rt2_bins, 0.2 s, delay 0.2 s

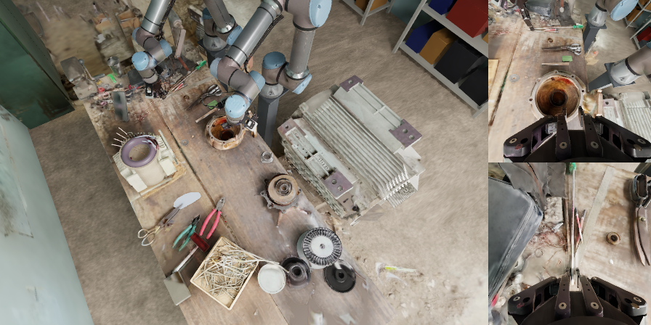R 502 -103 20, -13 -2 -99, -17 99 0, 15. L 385 388 176, -23 -29 -93, -96 20 18, 28. Camera 883 993 1314, -31 -33 -89, -74 67 1

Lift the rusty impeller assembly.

0 128 128 133 128 128 128 209 129 137 129 132 127 136 141
